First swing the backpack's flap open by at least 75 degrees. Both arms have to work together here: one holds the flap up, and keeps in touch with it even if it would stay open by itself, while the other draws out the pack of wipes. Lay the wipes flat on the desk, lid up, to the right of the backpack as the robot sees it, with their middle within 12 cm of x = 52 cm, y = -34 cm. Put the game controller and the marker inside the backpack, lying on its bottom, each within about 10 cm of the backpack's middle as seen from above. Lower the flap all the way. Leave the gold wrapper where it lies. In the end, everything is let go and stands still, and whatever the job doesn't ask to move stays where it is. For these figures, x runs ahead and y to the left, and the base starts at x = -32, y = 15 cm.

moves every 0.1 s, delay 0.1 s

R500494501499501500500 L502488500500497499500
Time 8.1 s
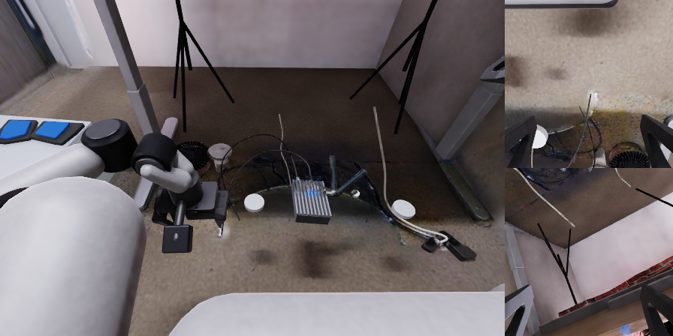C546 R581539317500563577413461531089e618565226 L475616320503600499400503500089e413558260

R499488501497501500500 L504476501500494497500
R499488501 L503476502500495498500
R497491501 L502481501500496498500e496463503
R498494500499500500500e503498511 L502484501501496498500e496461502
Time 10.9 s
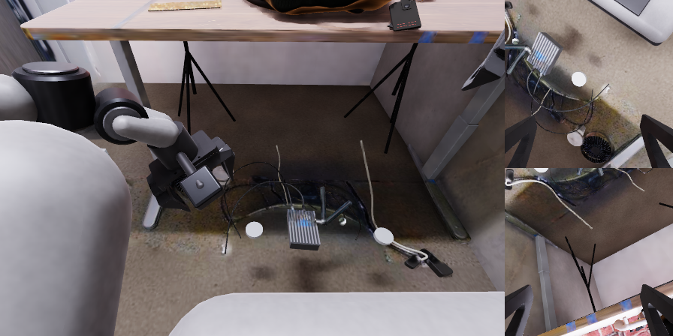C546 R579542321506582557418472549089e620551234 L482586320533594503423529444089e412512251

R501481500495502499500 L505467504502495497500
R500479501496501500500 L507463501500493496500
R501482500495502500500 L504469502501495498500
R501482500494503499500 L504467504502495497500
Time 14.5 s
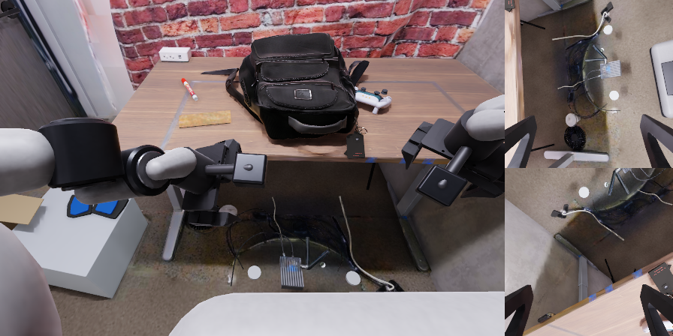C546 R582582318514597519428497570089e622553233 L496588315554580527488539409089e418507241

R499492500 L501481506503498499500
R499495500498500499500 L501485502501497499500
R500496500e501488503 L501485502501497499500e503485499
R499494500 L501485502501497499500
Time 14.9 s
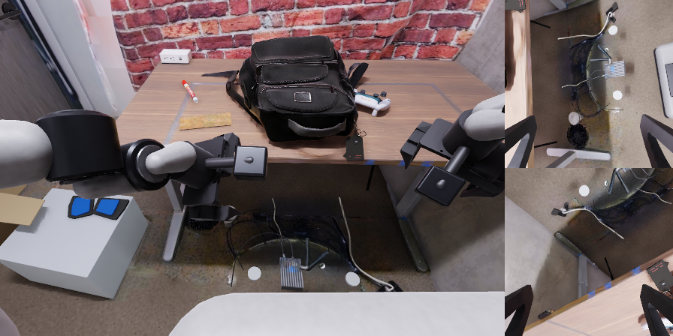C545 R582583325515597519428497569089e623553240 L497586323555578529491541409089e419506248

R499494500 L500487503
R500496500 L500489504502498500500
R500496500499501500500 L500490503e504490499
R500490500497502500500 L501480503501496498500
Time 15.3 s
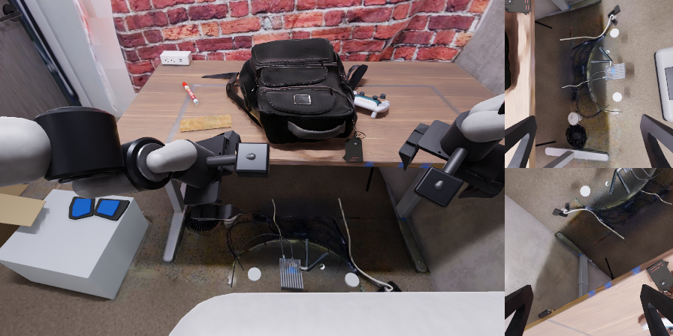C545 R582584326515597519428498569089e623552241 L497585323555578530493541409089e420505247

R500486501496502500500 L503471504501494497500
R500487501497501500500 L503476503501496498500
R500490500 L502486502
R500496499 L501495501
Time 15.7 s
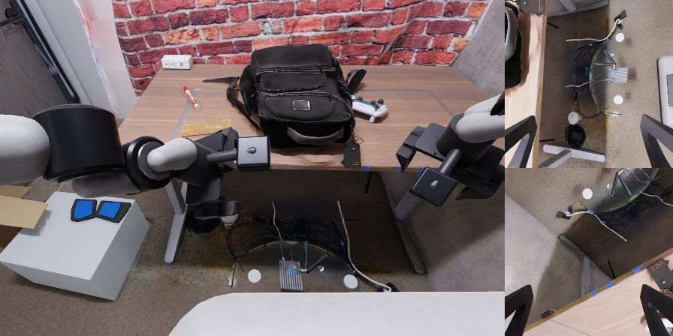C545 R580585326515598516429499570089e622552242 L496583323555576533500540408089e419504246

L501497501
L500497501
L500497501
L500497501
L500498500
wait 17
B505498500
B509497501
B514495501
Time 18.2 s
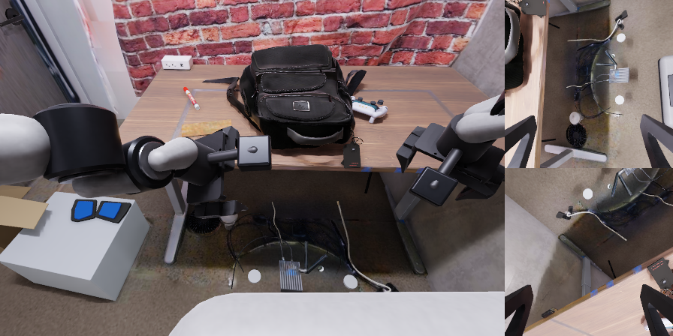C545 R580587324515598515429500571089e620554241 L495584322555576534499541409089e418505246

B517494502
B518494502
B518494502
B518494502
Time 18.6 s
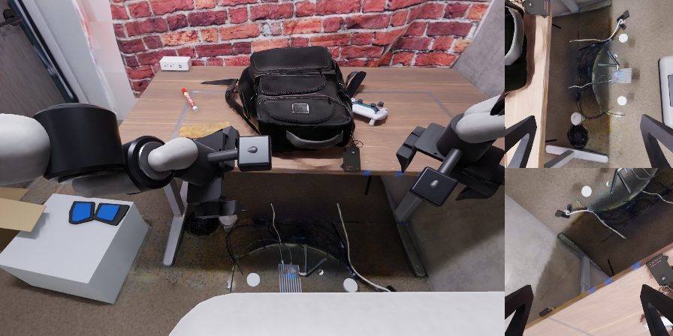C545 R580587325515598515429500571089e621554241 L496585323556576534499541409089e419506247

B518494502
B518494502
B519494502
B519494502
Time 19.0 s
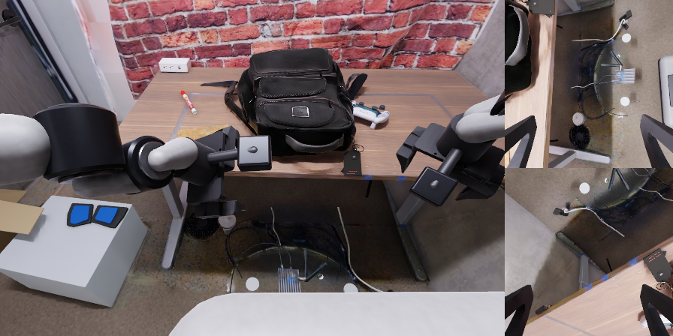C546 R579587322515598515430500571089e619553238 L495584321556576533499541409089e417505244

B519494502
B518494502
B518494502
B518494502
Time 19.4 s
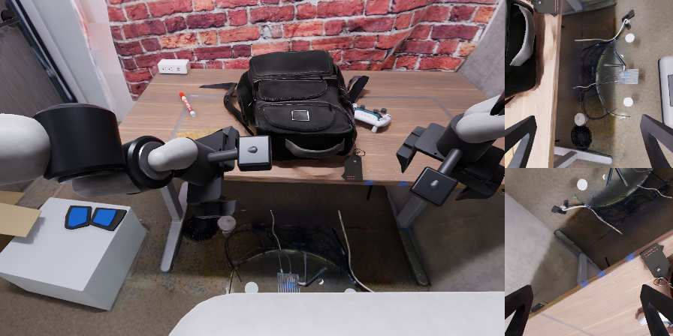C546 R581587323515598515431500572089e620554239 L497584323556576533498541409089e419505248

B518494502
B518494502
B518493502
B518493502
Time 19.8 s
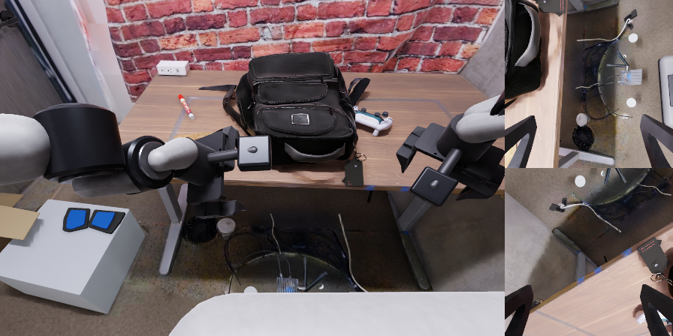C545 R580585326515598515429500571089e621552242 L496582324555576534499541409089e419504247

B518493502
B518494502
B518494502
B518494502
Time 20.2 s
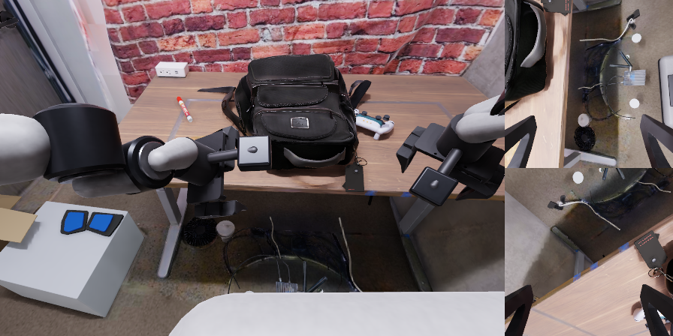C546 R577587324515598516428500570089e618554241 L493584321555576534500541409089e416506244

B518494502
B519494502
B519494502
B519494502
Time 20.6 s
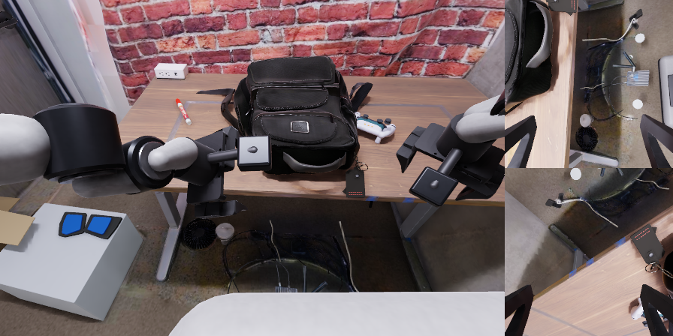C546 R582587324515598515430500571089e622554240 L498584323556576533499541409089e420506246

B518494502
B518494502
B518494502
B518494502
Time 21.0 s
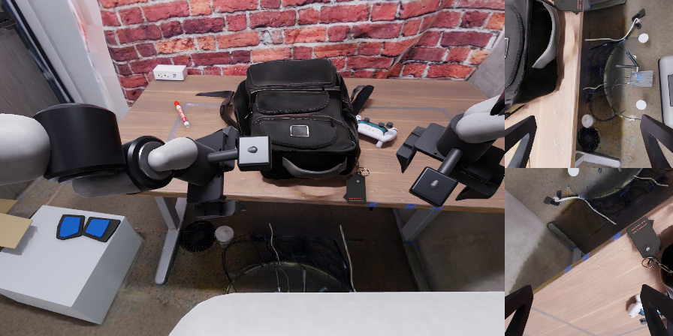C545 R580583327515598515429500571089e621550243 L496581325555576534499541409089e419502249

B518493502
B518493502
B518493502
B518494502
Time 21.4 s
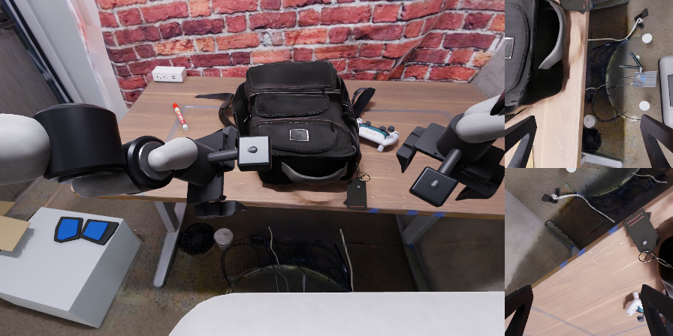C545 R582588324515598515430500571089e622555240 L498585323556576533498541409089e420506247

B518494502
B518494502
B518494502
B518494502
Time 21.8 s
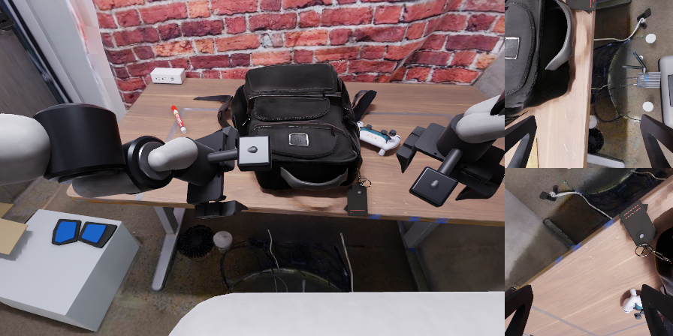C545 R580586328515598515429500570089e621552244 L496583325555576534499541409089e419504248

B519494502
B519494502
B519494502
B518494502
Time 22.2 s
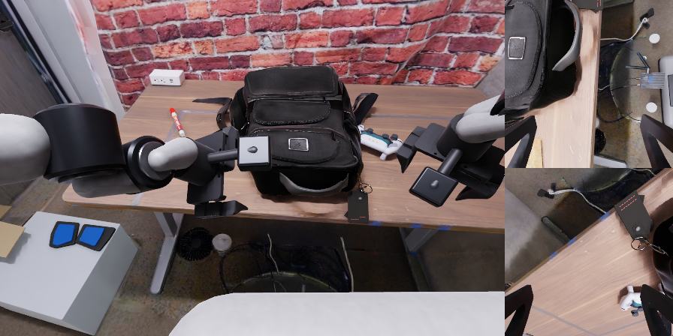C546 R581592329515598515429500570089e622559246 L497589326555576534500541409089e420510249

B518494502
B518494502
B518494502
B518493502
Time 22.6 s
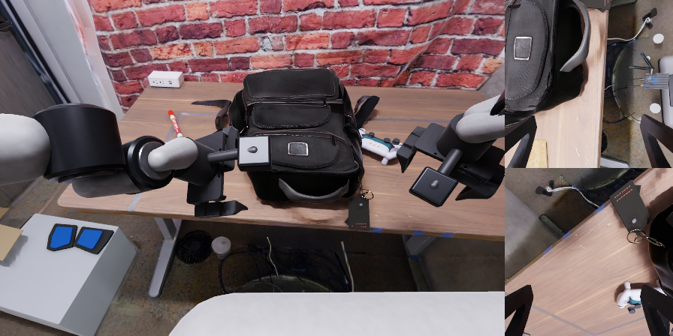C545 R582586328515598515429500570089e623553244 L498583326555576534500541409089e421505249

B518493502
B518493502
B518494502
B518494502
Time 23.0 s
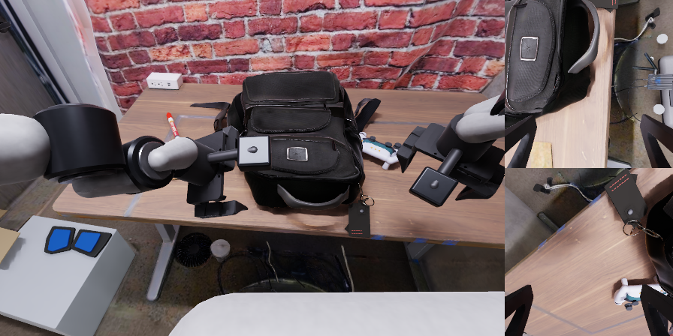C545 R580585328515598515429500570089e622552244 L496583325555576534500541409089e419504248

B518494502
B518494502
B518494502
B518494502
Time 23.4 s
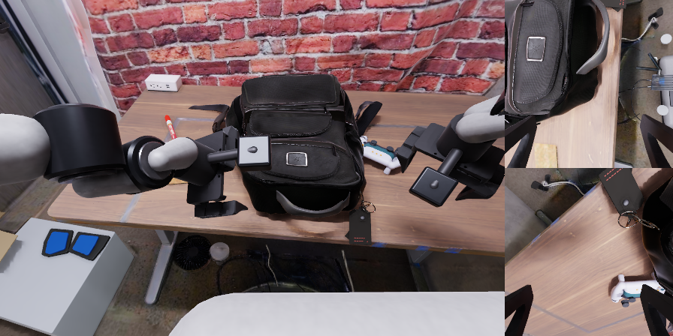C546 R582587325515598515430500571089e622553241 L498584324556576533498541409089e420505248

B518494502
B518494502
B519494502
B519494503
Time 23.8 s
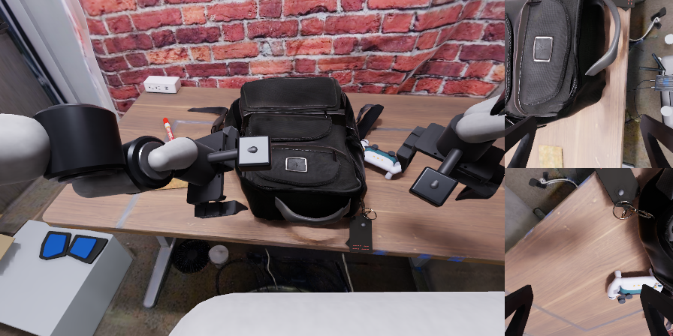C546 R582585330515598515429500570089e623552246 L497583327555576534500541409089e421504250

B519493502
B518493502
B518493502
B518494502
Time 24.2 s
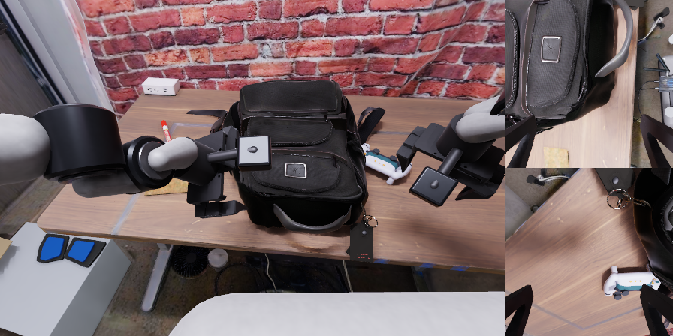C545 R579586324515598515430500571089e620553240 L495583322556576533499541409089e418505246

B518494502
B518494502
B518494502
B518494502
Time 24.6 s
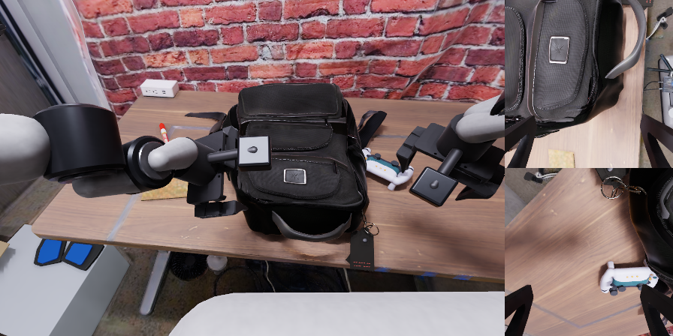C545 R581588329514598516428500569089e623555246 L496585325555576535501541409089e421506246

B518494502
B518494502
B518494502
B518494503
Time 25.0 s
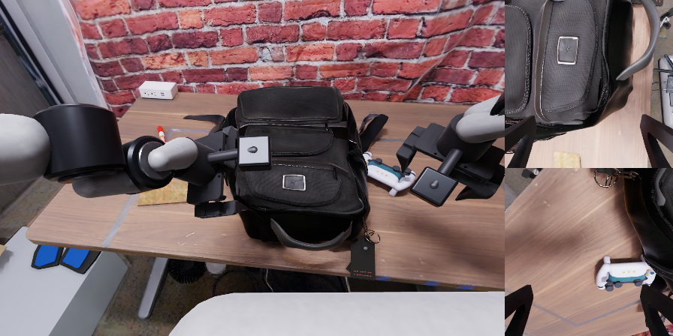C546 R581584324515598515429500570089e622551240 L497582322555576534500541409089e420503245

B514495502
B509496501
B505498500
hold
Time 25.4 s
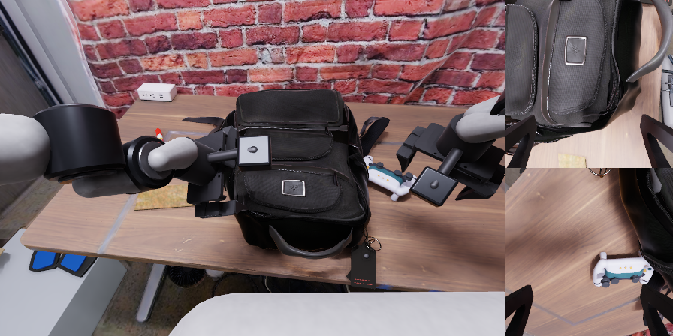C546 R576585322515598515429500570089e617552238 L492582320555576534499541409089e415504243

hold
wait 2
R503500505503501503500 L506501500502499501500
R506502510506503505500 L511504500504499502500
R507502512508503506500 L515505497503500502500
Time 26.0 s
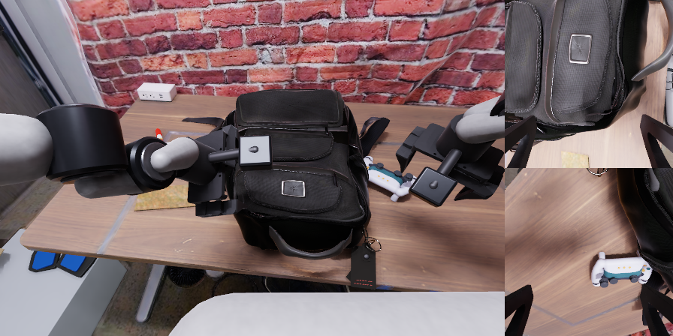C546 R577586324512598518430495571089e617553237 L493583321553576538501545410089e415504245

R508501512508503506493 L515506497502500502500
R509501513508503506493 L515507498503499502500
R509501514508503507500 L516508496503500502500e509495522
R508500512507503506500 L514507496e511492519
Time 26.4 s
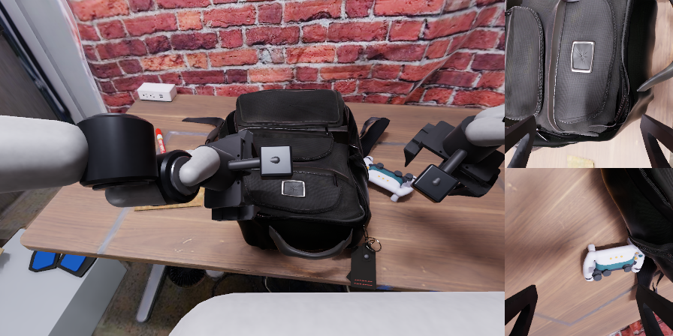C546 R579587328506596527433484573082e617555234 L498585320551575542500548412089e416505251

R508500511507503506496e498512494 L512503502504500502500
R507501511508503506500e498514494 L512502504505499502500
R506494514510503506500 L514507499503499502500
R507493515510503505500 L516507497503499502500
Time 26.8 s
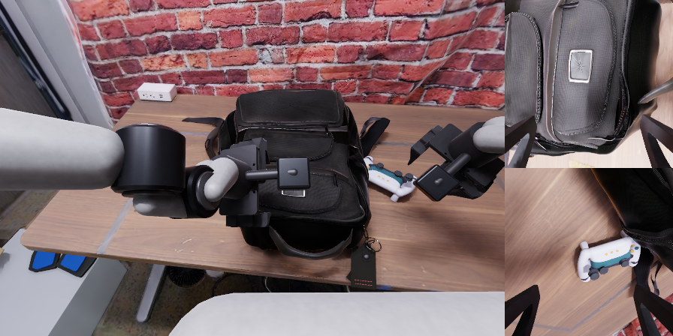C546 R583589333498593537439470573078e616560231 L503588321547575547500553415089e420504260

R505500509505502504500 L513504497e510498518
R506501508505502504495 L513504497501501501500e511498518
R507502511507502505495e496513496 L512505500503500502500
R508503511508503506500e495516495 L513507500504499502500
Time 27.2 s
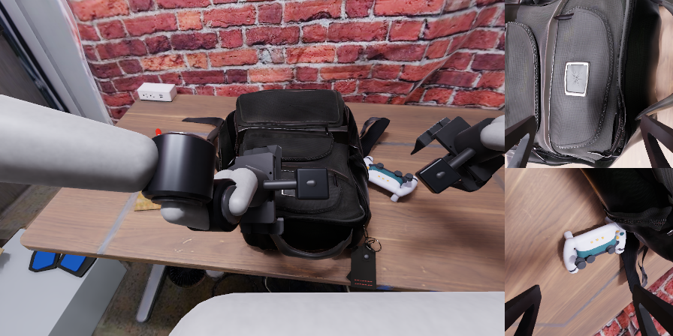C546 R585590336495590543443462573075e616561230 L508589319546574549499556417089e423505267

R506495513509503506500 L514507499503499502500
R507493514510502506495 L513507500503499502500
R508500513508503506495 L514506500503499502500
R509501512508504506500 L514508499502499502500
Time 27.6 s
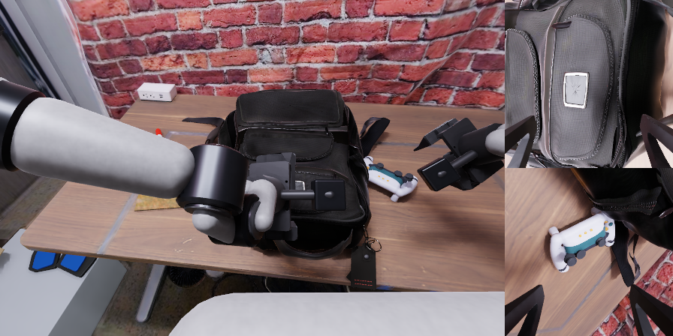C546 R587590341489584553449450570070e614566229 L513592320543572555499561420089e427511276

R507502511507503506500e495511498 L515508497502499501500
R510503511507503506500e495513498 L515511493501499501500
R509497514509503506500 L514512493500499501500
R510494515510504506500 L516509495501500500500
